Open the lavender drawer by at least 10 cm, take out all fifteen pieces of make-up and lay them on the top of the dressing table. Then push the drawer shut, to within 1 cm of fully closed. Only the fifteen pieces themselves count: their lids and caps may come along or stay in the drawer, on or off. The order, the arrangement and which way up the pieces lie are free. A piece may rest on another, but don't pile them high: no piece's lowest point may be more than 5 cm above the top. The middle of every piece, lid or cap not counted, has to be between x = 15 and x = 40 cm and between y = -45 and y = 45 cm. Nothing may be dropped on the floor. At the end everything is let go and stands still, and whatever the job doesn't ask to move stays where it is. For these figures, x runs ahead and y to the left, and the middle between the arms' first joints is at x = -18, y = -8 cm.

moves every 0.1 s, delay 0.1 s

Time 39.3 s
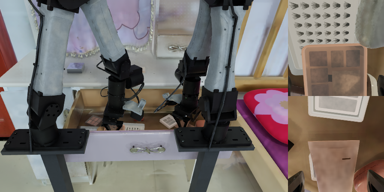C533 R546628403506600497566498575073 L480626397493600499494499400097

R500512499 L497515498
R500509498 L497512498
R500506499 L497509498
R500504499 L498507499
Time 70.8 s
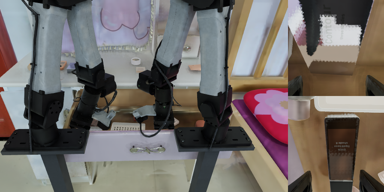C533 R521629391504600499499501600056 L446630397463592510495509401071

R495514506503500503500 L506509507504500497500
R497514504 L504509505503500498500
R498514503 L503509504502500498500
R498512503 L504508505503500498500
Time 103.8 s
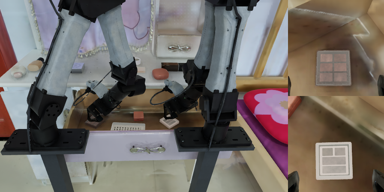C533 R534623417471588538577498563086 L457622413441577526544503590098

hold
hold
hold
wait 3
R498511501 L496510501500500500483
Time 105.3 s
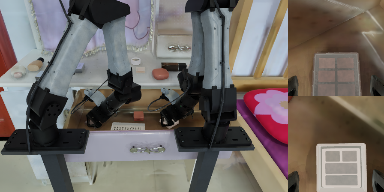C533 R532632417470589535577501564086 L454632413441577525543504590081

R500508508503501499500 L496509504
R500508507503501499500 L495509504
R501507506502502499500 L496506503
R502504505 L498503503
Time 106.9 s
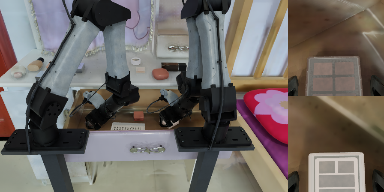C533 R531635419470588538577499564086 L453635415441577527545503589081

R500501499500500499464 L500500500500499500466
R500501499500500500482 L500500500500499500483
R500500499500500500492 L500500500500499500492
R500500499500500500492 L500500500500499500492
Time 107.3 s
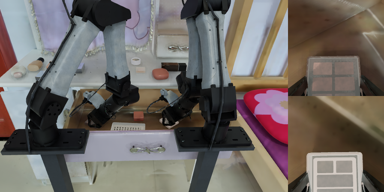C533 R531635419471588538577498564058 L452635415441576527545503589056

R500500498499500500492 L500500500500500500492
R502487496 L504487498
R504474494 L508473496
R502454497 L508456499500507500490
R499444499 L509442504501514498490
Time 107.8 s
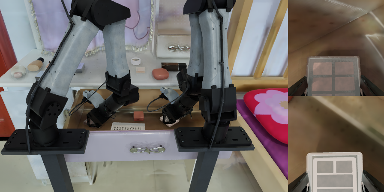C533 R531628419471587540577497564058 L453630414441576526544504589056

R496441498496500500490 L505437506500521499490
R495444492492500499490 L500438507499526501490
R496446488489500498490 L498440508498529503490
R496446486487501498490 L498441509498531504490
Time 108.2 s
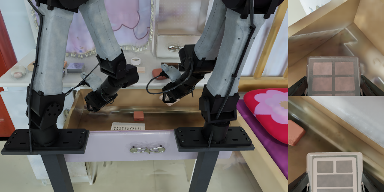C533 R529605425469583547577492564058 L454611416451578539562499579056

R496445489487502498490 L497444513498531505490
R495443493489502498490 L497447515498531505490
R494449504490502498490 L497455519498532504490
R494455515492502499490 L499462523497533503490
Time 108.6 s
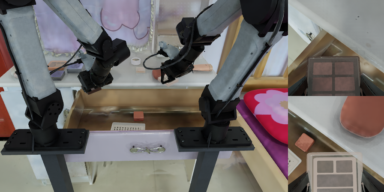C533 R526585428470585543576495564058 L452593422461576551580500561056

R494470523493502499490 L502470529497534502490
R494482527494501499490 L506474536499535501490
R495492530495501500490 L510476546502535499490
R494495534 L514474555505535496490
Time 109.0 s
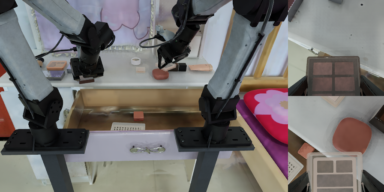C533 R524579438471588538577497564058 L446590428470581551592509539056

R493495538 L516476561508534495490
R493495540 L516481562508534495490
R493494542 L516483561509533495490
R493494544503500502490 L515480562510532495490
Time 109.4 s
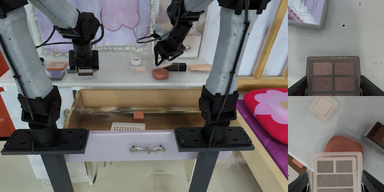C533 R522582450472590535577499564058 L445590441486584553599507515056

R492493545504500502490 L515477564512531495490
R492493546504499502490 L514476564512531495490
R492493546504499502490 L513477562512531496490
R492494546504499502490 L512478561512530496490
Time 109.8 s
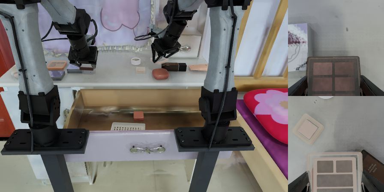C533 R520583464473589536577498563058 L444590457501584554600504493056

R492499542503499502490 L511480558512530496490
R493504538 L510482555511530496490
R495502525 L512482540510524496490
R497507517 L513490532509521496490
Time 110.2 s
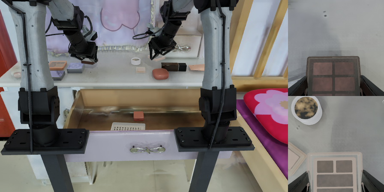C533 R518587476473589537577498563058 L442591472514583554596502472056

R497509512 L514495525508518497490
R497510514502499502490 L512499527508516497490
R497506513503499503490 L510494523509512497490
R498506509502500502490 L510496516508509496490
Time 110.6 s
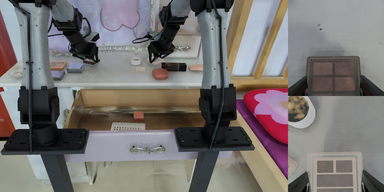C533 R518593477473590535577498564058 L443594477521582553592501462056

R498502508503500503490 L510500511507507496490
R497502507503500503490 L509502511507506496490
R498505505502500502490 L509498512509505497490
R498508503 L509495514510505497490
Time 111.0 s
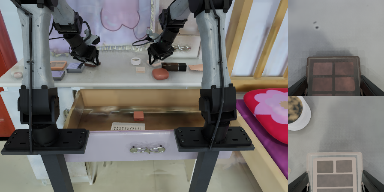C533 R517595479473589537577497563058 L444598477522583551592500460056

R498507502 L509497513509505497490
R499506502 L509499511508505497490
R498505503 L509501509507505497490
R498503503 L509501507506505497490
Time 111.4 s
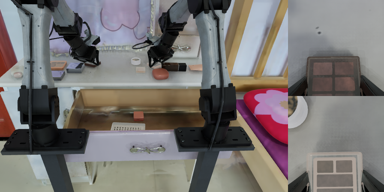C533 R517598479473589537577497564058 L444598478522581554591502460056

R499501503 L509501506505504497490
L508500504504504497490
L508500503503504497490
L508500503503504497490
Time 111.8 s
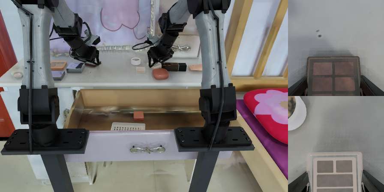C533 R517598479472588538577497564058 L444598479523580555591502459056

L508500503503504497490
L508500503503504498490
L507500501502503498490
L505500500
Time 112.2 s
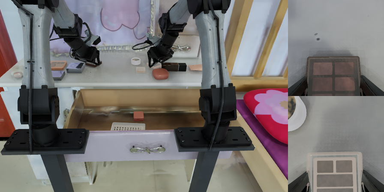C533 R517598479472588538577497564058 L445598480525578557591502458056

L503500500
L502500500
hold
hold
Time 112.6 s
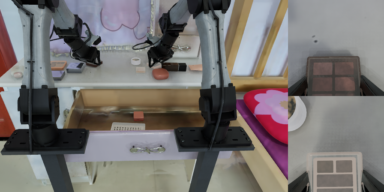C533 R517598479471588538577498564058 L445598480526578557590501457056

hold
R500500499500500500517 L500500499500500500517
R500500499500500500517 L500500499500500500517
R500500499500500500513 L500499500500500500512
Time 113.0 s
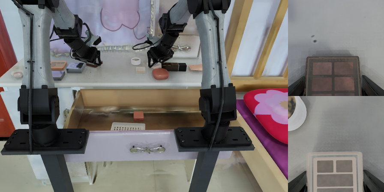C533 R517598479471588538577498564074 L446599480527578556590500456071

L499497501
L499497501
L499497501
R500485499 L499483501
R500471499 L499468501
R501451498 L501450497
R501431498 L503433496
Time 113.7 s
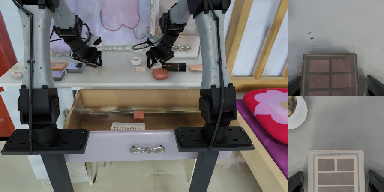C533 R517597478472589535577500564075 L446598478528581552590498456071

R505432489501505501500 L511438490506496501500
R510444477499511501500 L519454483507494501500
R515469463495516500500 L526478473504493501500
R518488457492520500500 L525492471503491500500
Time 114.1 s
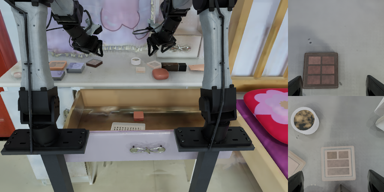C533 R519581474472589538581500559075 L452586471526580554590499457071

R519496456491521499500 L521492476505489500500
R519494460493522499500 L519485481509488500500
R518490463495522499500 L520480485511488500500
R518490464496523500500 L521479486512488500500
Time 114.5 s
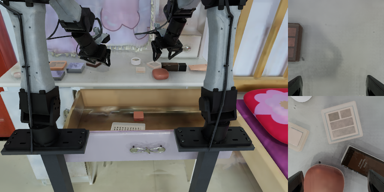C533 R525584460480593531591505541075 L460590458522583552592499462071

R518493464495523500500 L521481486511488499500
R517497464495523499500 L521483484511488499500
R517501464495523499500 L521484484511487498500
R517503464494523499500 L521485484511487498500
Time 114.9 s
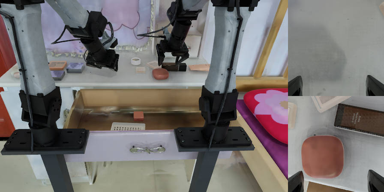C533 R530586447487595528598508520075 L469591447518582555594502466071

R516506465494523499500 L521485484510487498500
R515508468495523499500 L520485484510486497500
R515512468495523499500 L520487484510485497500
R515513470495522499500 L520490484510485497500
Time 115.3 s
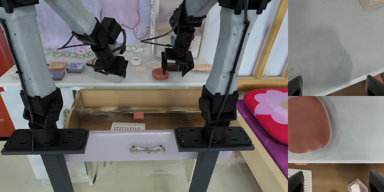C533 R535592435492598520600509497075 L478593437514581557596504471071

R514515475497522499500 L520495486510485497500
R513516479498522498500 L520498487510484496500
R513518480498522498500 L519504489510484496500
R513519482498522498500 L518511491509484496500
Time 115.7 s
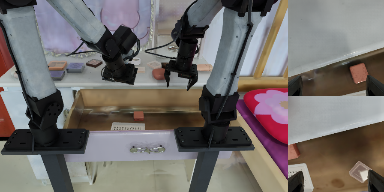C533 R539600423496599512597506477075 L486596428510579560597505478071

R513519482498522499500 L516518493508484497500
R513520483499522498500 L517519496509484496500
R514522483498522498500 L517520500510484495500
R515523483498522498500 L517520502510485495500
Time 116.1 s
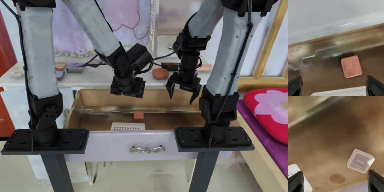C533 R542609414498600505591504458075 L492608421502579561599508486071

R511514491499516498500 L513507508510487494500
R510513492499514498500 L515503511510489493500
R509512494500513498500 L517501513511490493500
R510515490498513498500 L517505510510491494500
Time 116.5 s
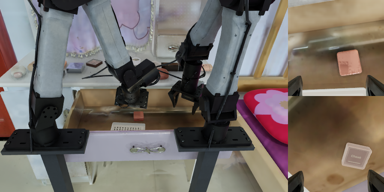C533 R545615409499600502583502444075 L494615420498578563600507494071

R508510492499510498500 L512502508508492495500
R507507496500509498500 L510498509508493495500
R506506498500508498500 L511496510508493495500
R506507497499507498500 L511499509508494496500
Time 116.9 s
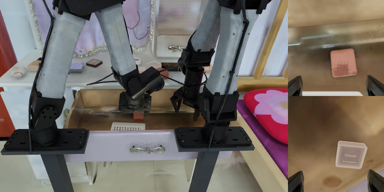C533 R546619406499600499578500437075 L496620419497577564600506498071

R506506496499506498500 L510499507507494497500
R506505496499506498500 L508498507507494497500
R506504496499505498500 L508497508507495497500
R506505495499505498500 L507497508507495498500
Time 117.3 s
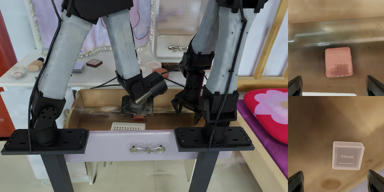C533 R547621404499600498574499433075 L498622419496577564600506500071

R505504495499505498500 L507497508507495498500
R504502497499504498500 L506494508507496498500
R503500500500502498500 L505492508506496498500
R503499501 L504491508506496498500
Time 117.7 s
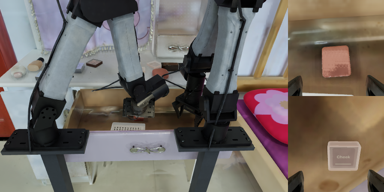C533 R548622403500600497572498431075 L499624419495576565600506501071

R503499501 L504491508506497498500
R503499500 L503491507506497499500
R503499500 L502492507506497499500
R503499500 L502493506505497499500
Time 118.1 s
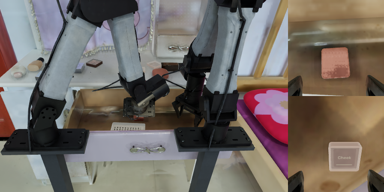C533 R548622403500600497572498430075 L499623419495575566600505502071

R503499501 L502495505504498499500
R502499501 L501497503
R501499501
hold
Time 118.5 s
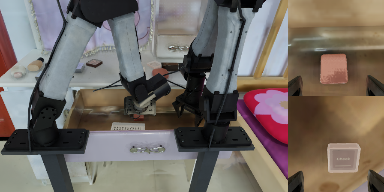C533 R548622403501600497571497430075 L500622421494572569600504504071

hold
hold
R499507497 L500509503499501500495
R499515494 L500517507499501500495
R499522491 L500522510
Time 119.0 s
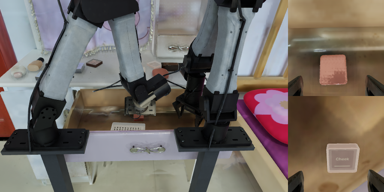C533 R549623402501600497571497430075 L500624421494572569600504504067

R498524490 L501520512
R498520495 L503515513
R497513501504500501500 L505509509
R497511504504500501500 L504509507
